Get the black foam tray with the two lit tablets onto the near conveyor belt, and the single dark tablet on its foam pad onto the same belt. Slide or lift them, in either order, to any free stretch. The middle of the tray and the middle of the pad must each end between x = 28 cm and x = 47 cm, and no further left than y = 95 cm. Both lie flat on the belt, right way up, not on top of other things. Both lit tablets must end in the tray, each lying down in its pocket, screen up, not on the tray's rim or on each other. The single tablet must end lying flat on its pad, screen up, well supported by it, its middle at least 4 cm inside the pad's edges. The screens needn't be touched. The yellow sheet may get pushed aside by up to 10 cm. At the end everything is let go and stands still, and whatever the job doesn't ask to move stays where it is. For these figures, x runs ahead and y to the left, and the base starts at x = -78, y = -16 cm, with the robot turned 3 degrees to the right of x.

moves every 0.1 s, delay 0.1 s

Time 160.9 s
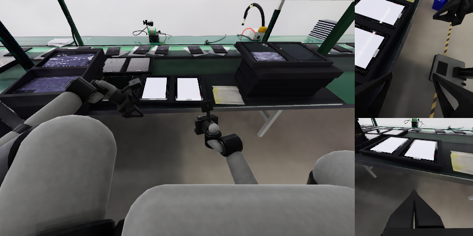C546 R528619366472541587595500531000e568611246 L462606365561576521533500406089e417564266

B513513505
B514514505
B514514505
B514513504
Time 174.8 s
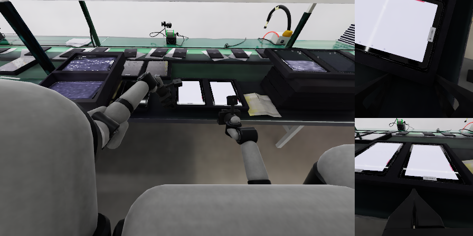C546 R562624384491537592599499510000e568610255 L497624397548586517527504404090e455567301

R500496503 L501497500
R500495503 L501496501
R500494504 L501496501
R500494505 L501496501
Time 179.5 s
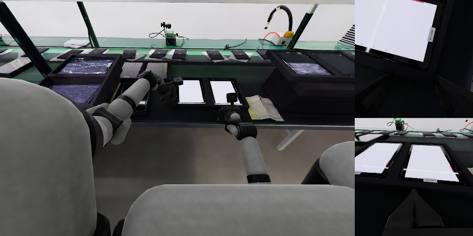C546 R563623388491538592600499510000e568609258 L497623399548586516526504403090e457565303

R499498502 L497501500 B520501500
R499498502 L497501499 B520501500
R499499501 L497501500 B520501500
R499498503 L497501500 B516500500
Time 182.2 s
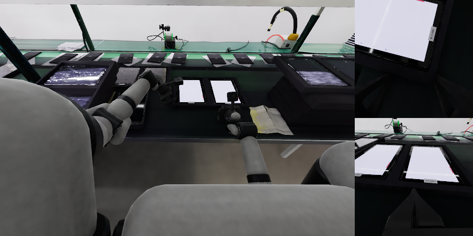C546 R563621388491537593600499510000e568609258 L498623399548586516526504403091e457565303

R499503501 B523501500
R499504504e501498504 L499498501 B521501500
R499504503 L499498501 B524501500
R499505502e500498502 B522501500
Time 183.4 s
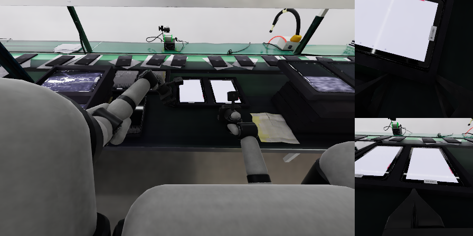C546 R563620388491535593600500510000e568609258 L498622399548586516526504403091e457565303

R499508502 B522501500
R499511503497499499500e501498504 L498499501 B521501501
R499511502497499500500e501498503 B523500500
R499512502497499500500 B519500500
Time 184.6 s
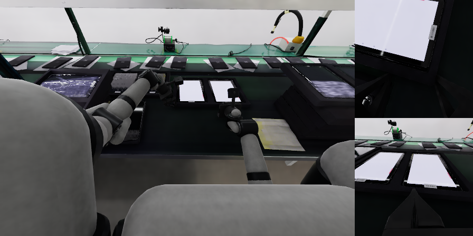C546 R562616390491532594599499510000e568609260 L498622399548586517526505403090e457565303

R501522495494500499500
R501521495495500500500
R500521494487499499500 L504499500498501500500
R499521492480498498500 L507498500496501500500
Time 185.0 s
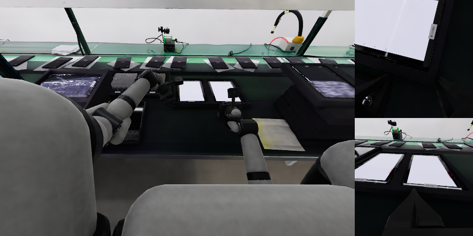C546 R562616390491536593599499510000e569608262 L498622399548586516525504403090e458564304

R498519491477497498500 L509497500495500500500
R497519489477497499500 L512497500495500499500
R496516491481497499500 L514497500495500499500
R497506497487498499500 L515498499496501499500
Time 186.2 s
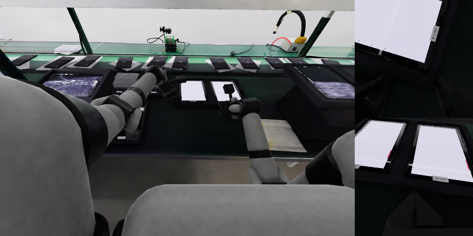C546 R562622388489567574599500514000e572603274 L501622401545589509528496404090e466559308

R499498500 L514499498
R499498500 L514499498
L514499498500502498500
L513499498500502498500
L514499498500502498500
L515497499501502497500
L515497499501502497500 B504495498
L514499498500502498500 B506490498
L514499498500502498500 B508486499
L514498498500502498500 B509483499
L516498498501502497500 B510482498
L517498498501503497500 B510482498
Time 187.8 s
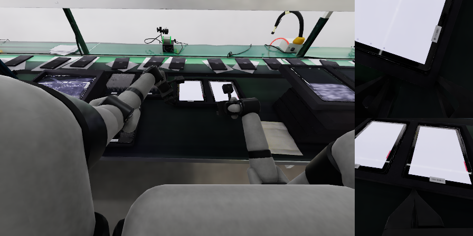C546 R560622388488567574599501516000e571603274 L498623401544589510530496405091e464559308

R502500500 L524496497500504496500 B510482498
L524495497501504496500 B510482498
L528495497500505495500e507501501 B509482498
R502500500 L527495497500505495500 B509482498
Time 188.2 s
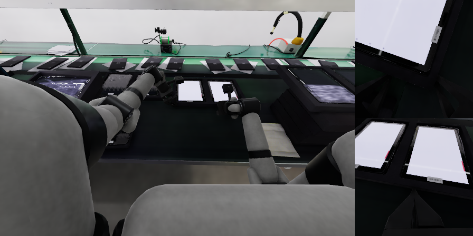C546 R560622388488567574599501516000e571603274 L497623401543590510530496405091e464559307

L533494497500506494500e510500502 B509482498
R503500500 L531494497501505495500 B509482498
R504500500 L539493497501506494500e511501502 B510481497
R504500500 L534494497501505495500 B510481497
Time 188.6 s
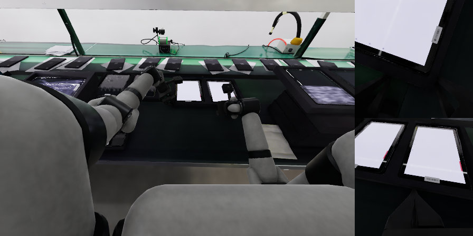C546 R560622388488567574599501515000e571603274 L496623401543590510531496405091e464559308

R500500500 L531494496500505495500 B510480497
L537493496500506494500e511500502 B510481496
L534494497501506494500 B509482497
R499498500 L530493497501506495500 B509482497
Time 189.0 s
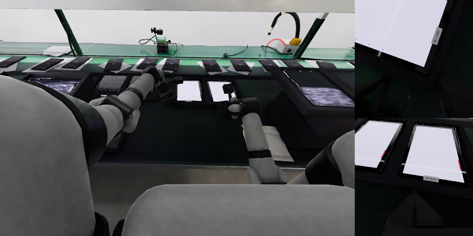C546 R561622388488567573599501515000e571603274 L496624401542590510531496405091e464559307

R499499500 L538492497501507494500e510501502 B509482496
R500499501 L533493497501506494500 B510481495
R498499501 L529492497501505495500 B510480495
R499499500 L538491497501506494500e510500502 B510481495
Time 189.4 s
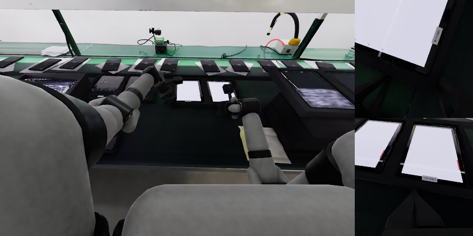C546 R560622388488567573599501515000e571603274 L495624401542590510531496405091e464559307

R499498501 L536492498501506494500 B510481497
R501498501 L547491497501507492500e514500503 B510481497
L540492497501506493500 B510480497
L537492496501507494500e510500502 B511479496
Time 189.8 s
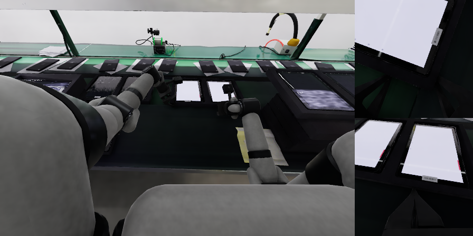C546 R560622388488567573599501515000e571603274 L494624401542590510532496405091e464559307

R501498500 L537493497501506494500 B510480497
L547491497501508493500e513500503 B510481496
R501499500 L540493497501507494500 B510481496
R501499500 L549491497501508492500e514499503 B510481495
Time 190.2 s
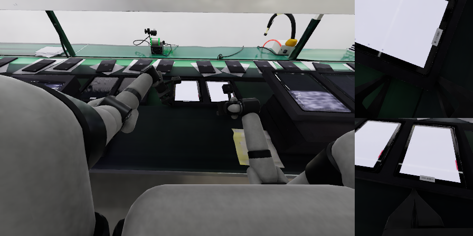C546 R560622388487567573599501516000e571603274 L493624401541590510532496405091e463559307

R502499500 L543492497502507493500e511499502 B510481497
L547491498502507493500e513500503 B511480498
R504500500 L570491499503510489500e522501505 B510481497
R501500500 L571491499503510489500e522501505 B511479495
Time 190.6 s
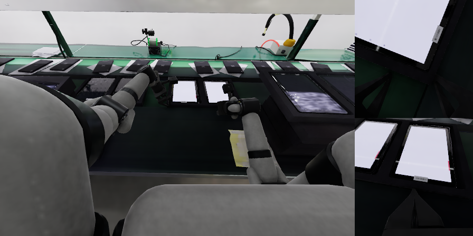C546 R561622388488567574599501515000e572603274 L489624401540591510534496406090e463559307

L559491498502509491500 B510481495
R497500500 L539492494500507494500 B511479496
R497499500 L532493494499506494500e508501501 B510480496
R498499500 L533493495500506494500 B510482498
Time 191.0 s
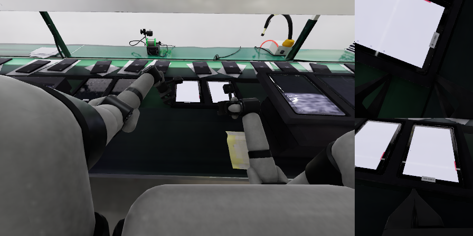C546 R561622388489567574599501515000e571603274 L495623401542590511532497405090e464559307

R498499500 L540492495500507493500e511501502 B509482497
R498499500 L537493497500506493500 B507487498
L537493496500507494500e510500502 B505491498
L536493497501507494500 B503495498
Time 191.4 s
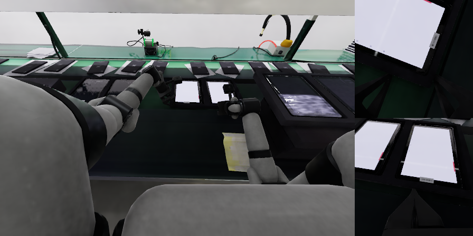C546 R561622388489567574599501515000e571603273 L496624401543590510532496405091e464559307

L532493497501506495500
L526493497501505496500
L525493497501505496500
L525493497501505496500
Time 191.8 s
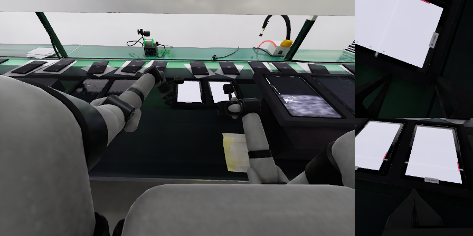C546 R561622388489567574599501515000e571603274 L498624401544589510530496405090e465559308

L524493497500504496500
L524493497500504496500
L527492497500504496500
L531491496500504496500
L531492496500505496500
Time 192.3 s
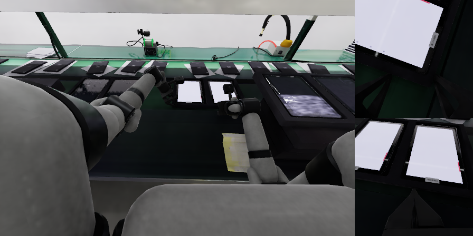C546 R561622388489567574599501515000e571603274 L498624401543590510531496405090e465559308

L533491497501505495500
L534490497501505495500
L535490496501505495500
L536490496501505495500
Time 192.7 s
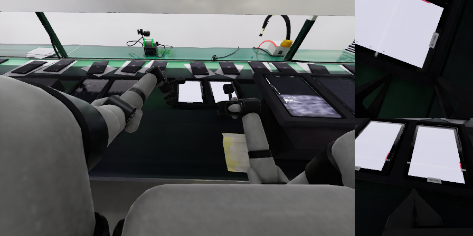C546 R561622388489567574599501515000e571603274 L500624401543590510531496405090e466559308

L535490497501505495500
L532491497500505496500
L529491498500505496500
L527491498501505496500
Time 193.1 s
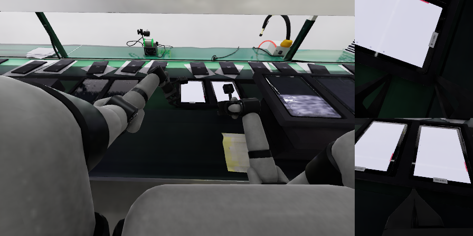C546 R561622388489567574599501515000e571603274 L503624401543590510531496405090e467559308

L526490497501505496500
L526491497501505496500
L524491497501505496500
L523491498501504496500
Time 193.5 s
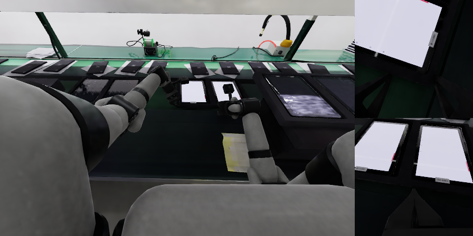C546 R561622388489567574599501515000e571603274 L504624400544589510530496405090e468559308

L523490498501504496500
L523491498501504496500
L523491498501504496500
R500497498 L513490497500503497500
R499496495 L503489496500503498500
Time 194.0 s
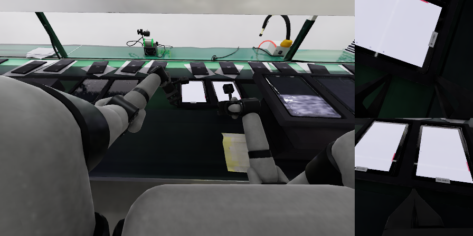C546 R561622388489567574599501515000e571603274 L504623400544589510530496405090e466560308

R499495493 L490485495500502499500
R499497492 L478484493500500501500
R498500490 L465481491501497500493
R497500489 L451482488501495499493
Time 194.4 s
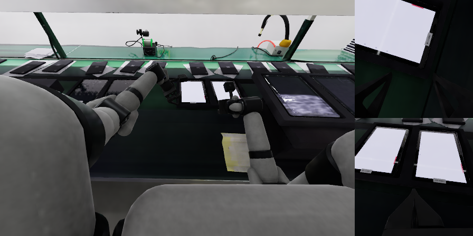C546 R561619387489566575599500514000e571603273 L499616399545589513529499404087e457561304

R495499490500499500500 L440485482501495498488
R495500491 L437483479501495498492
R495501492500498501500 L436484474501491498486
R495500493501498501500 L438486469501488499491
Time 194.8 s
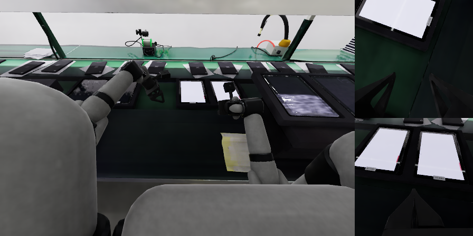C546 R559617384488565575599500516000e571604271 L476609391546587519538500407071e439562293

R494500493501498501500 L440494461501484500484
R493500493501497501500 L440500455500481500490
R492499494501497501500 L442504451499480500483
R492499494501497501500 L443507449498480500490e474515444
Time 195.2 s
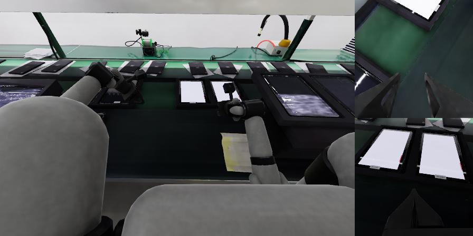C546 R558616382486563576598500518000e572605269 L453605376541585534560503420050e423565274

R491499493502497501500 L445508448498480500483e482519444
R492498493502497501500 L449511447497481499490
R492499492 L452513446497482498483
R491499493501497501500 L451511448498481498490
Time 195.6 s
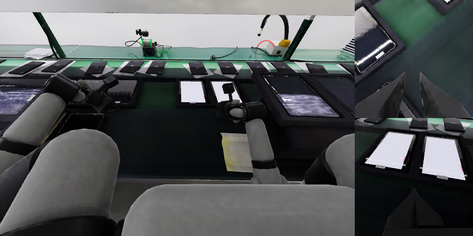C546 R556615381484561578598499520000e573606266 L428604358529584546581504442028e418572253

R491498493501497501500e508499494 L454511448498481497483
R492500493501498501500e509499493 L457509449498482496489
R494498493502498500500 L455507450498482496483
R493497493 L454505451499481497490
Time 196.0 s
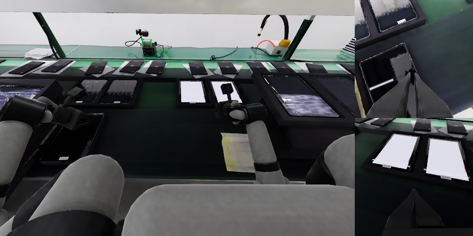C546 R553613378481558579597500524000e575606265 L405604336515584553595503469000e422580236

R496500494 L474504470499489497500
R497502497 L494505488499497497500
R499503498 L506502499
R499503497 L505499501
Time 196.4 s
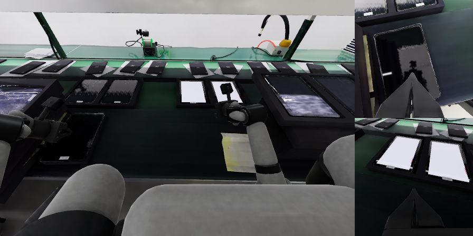C546 R552612378480558579597500524000e575606264 L399606331512584553597501477000e424582230

R499503497 L505498501
R499503497 L505498501
R499502498 L504498501
L502498501
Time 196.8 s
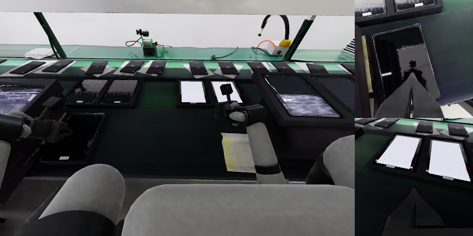C546 R552613378480558579597500524000e575606264 L400606331513584553597501476000e424582230

hold
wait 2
R500491500e501492500 L501492501e500493500
R500485500e501485500 L500485501e500486500
R500479501e500480500 L500479500e500480500
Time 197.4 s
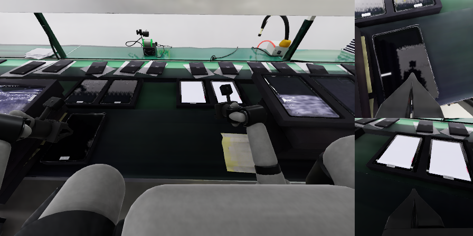C546 R552613377480559579597500524000e575606264 L401606331513584553597500475000e424582230

R500477501e500478500 L500477500e500478500
R500476501e500478500 L500477500e500478500
R501476501e500477500 L499477500e500478500
R501476501e500477500 L499478500e500478500
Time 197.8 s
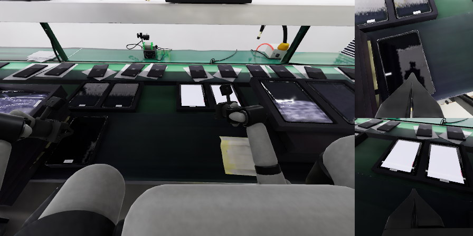C546 R551613377480559579597500525000e576606263 L401606331514584553597500475000e424582230

R501476501e500478500 L499477500e500478500
R501476501e500478500 L499478500e500478500
R501477501e500478500 L499478500e500478500
R501476501e500477500 L499477499e500478500
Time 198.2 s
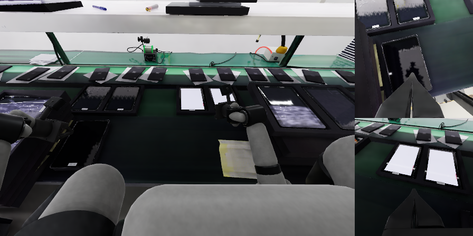C546 R551613377480558579597500525000e576606263 L401606331514584553597500475000e424582230

R501476501e500477500 L499477499e500478500
R501476501e500477500 L499477500e500478500
R501476501e500478500 L498478500e500478500
R501477501e500478500 L498478499e500478500
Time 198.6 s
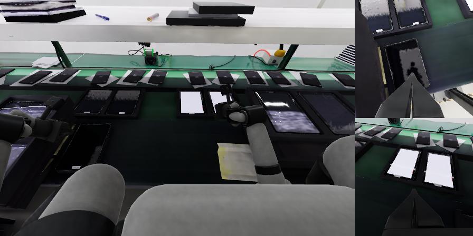C546 R551613377480558579597500525000e576606263 L401606331514584553597500475000e424582230

R501477501e500478500 L499479499e500478499
R501477501e500477500 L499479499e500478500
R501476501e500477500 L498478499e500477500
R501477501e500477500 L498478499e500478500
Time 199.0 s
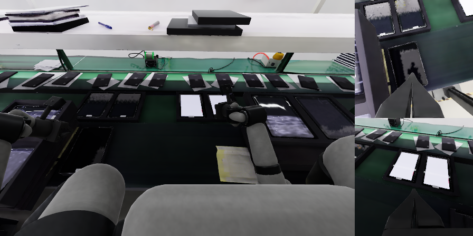C546 R551613377480558579597500525000e576606263 L401606331514584553597500475000e424583231

R501478501e500479500 L498480499e500479500
R501485501e500486500 L499487499e500486500
R501492501e500493500 L498494499e500493500
R501497501e500497500 L498498499e500498500
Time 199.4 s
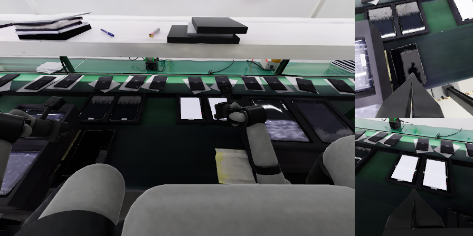C546 R551613377480558579597500525000e576606264 L401606331514584553597500475000e424583231

R501498501e500499500 L498499499e500499500
R501498501e500499500 Le500499500
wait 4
B506499500
B511498500
B515497499
B518496499
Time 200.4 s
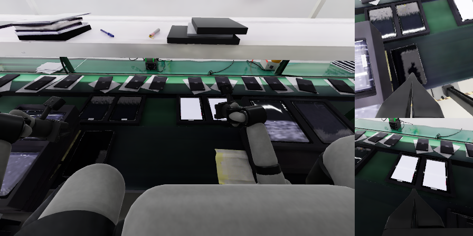C546 R551613377480558579597500525000e576606264 L401606331514584553597500475000e424583231

B519496499
B519496499
B519496499
B519496499
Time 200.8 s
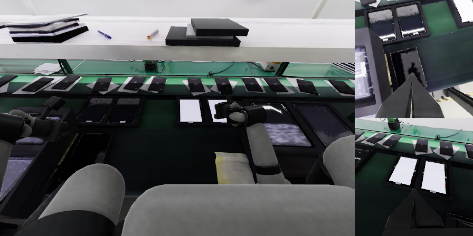C546 R551613377480558579597500525000e576606263 L401606331514584553597500475000e424583230

B519496500
B519496500
B519496499
B520496499
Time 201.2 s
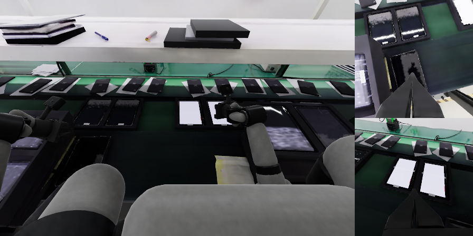C546 R552613377480558579597500525000e576606264 L401606331514584553597500475000e424583231

B520496499
B520496499
B519496500
B519496500
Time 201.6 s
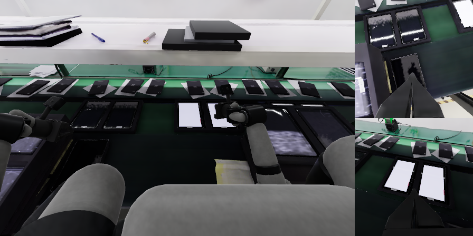C546 R552613377480558579597500525000e576606263 L401606331514584553597500475000e424583230

B519496499
B519496499
B519496499
B519496499
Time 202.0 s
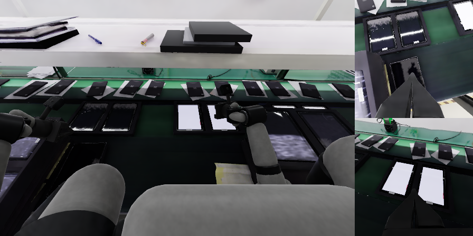C546 R552613377480558579597500525000e576606263 L401606331514584553597500475000e424583230

B519496500
B519496499
B519496499
B519496499
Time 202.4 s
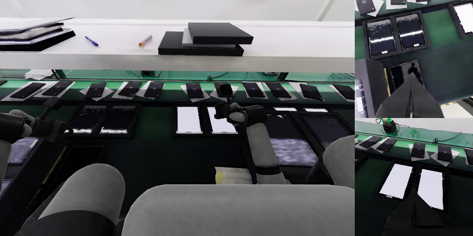C546 R552613377480558579597500525000e576606263 L401606331514584553597500475000e424583230

B519497500
B519497499
B515497499
B510498500
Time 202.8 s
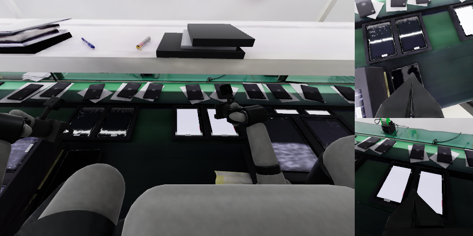C546 R552613377480558579597500525000e575606263 L401606331514584553597500475000e424583230

B505498500
hold
hold
hold
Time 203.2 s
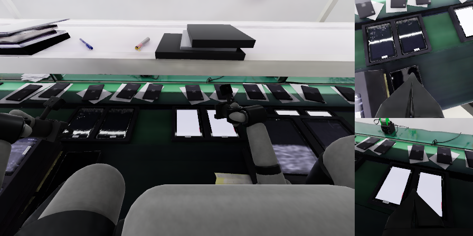C546 R552613377480558579597500525000e576606263 L401606331514584553597500475000e424583232

L494520505496495507500
L488540511493490513500
L487550513491488515500
L483543515493488516500
L481541515493488517500
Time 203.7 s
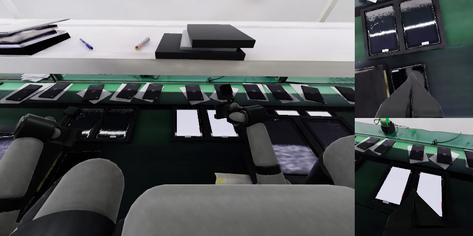C546 R552613377480558579597500525000e576606263 L397626335490590542598517487000e425586238

L482543515493487517500
L483539514493488516500
L485536513493488514500
L488525510491491509500
